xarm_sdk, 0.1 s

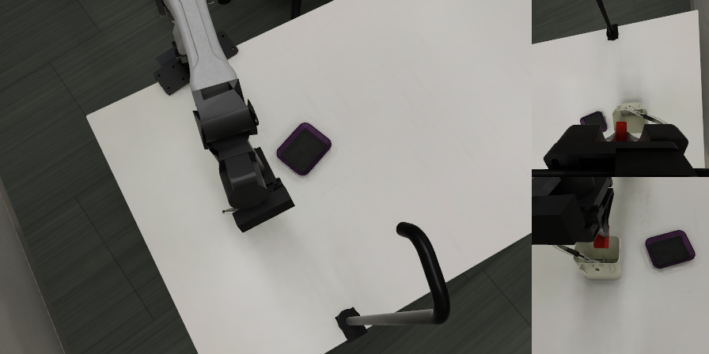R 355 -81 167, 35 11 -93, -17 -97 -18, 17. Camera 569 -225 1041, -23 18 -96, 59 81 1
arm.set_servo_cartesian([354.6, -81.4, 166.8, -168.8, -18.6, -13.8])
arm.set_gripper_position(194)

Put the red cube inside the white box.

arm.set_servo_cartesian([363.2, -79.4, 155.7, -167.1, -20.0, -8.8])
arm.set_gripper_position(19)
